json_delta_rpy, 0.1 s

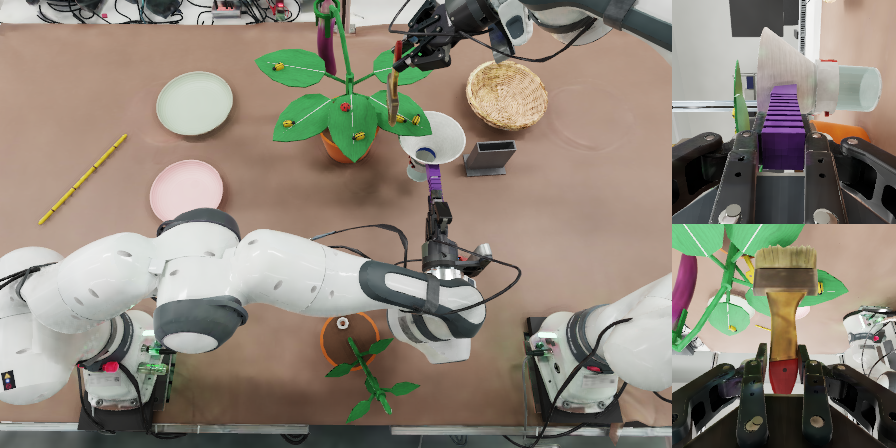R 456 -90 457, -5 70 -71, -100 -7 0, 30. L 293 -193 200, 100 -3 -7, -7 0 -100, 23. Camera -84 17 1053, 35 1 -94, 0 -100 -1

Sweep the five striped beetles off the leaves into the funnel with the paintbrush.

{"right": {"position": {"x": -0.2, "y": 0.3, "z": -4.2}, "grip": 0.00}, "left": {"position": {"x": 0.1, "y": -0.4, "z": -0.2}, "rotation": {"roll": -0.1, "pitch": -0.2, "yaw": 0.0}, "grip": 0.00}}
